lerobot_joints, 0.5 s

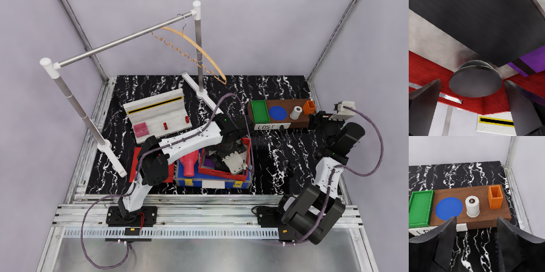R joints -38 64 36 19 -36 -3, 339 -441 230, 99 -4 -12, -4 -100 -2, 54. L joints -61 123 115 -77 -4 90, 256 -52 128, 12 -4 -99, -48 87 -10, 85. Camera -171 12 947, 50 0 -86, 0 -100 0
{"right_j1.pos": -38.0, "right_j2.pos": 63.7, "right_j3.pos": 36.3, "right_j4.pos": 19.4, "right_j5.pos": -35.8, "right_j6.pos": -3.1, "right_grip.pos": 63, "left_j1.pos": -61.3, "left_j2.pos": 122.9, "left_j3.pos": 115.3, "left_j4.pos": -77.2, "left_j5.pos": -4.3, "left_j6.pos": 89.9, "left_grip.pos": 99}

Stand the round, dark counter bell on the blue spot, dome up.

{"right_j1.pos": -38.0, "right_j2.pos": 63.7, "right_j3.pos": 36.3, "right_j4.pos": 19.4, "right_j5.pos": -35.8, "right_j6.pos": -3.1, "right_grip.pos": 64, "left_j1.pos": -61.3, "left_j2.pos": 119.8, "left_j3.pos": 109.4, "left_j4.pos": -72.7, "left_j5.pos": -4.6, "left_j6.pos": 89.3, "left_grip.pos": 99}
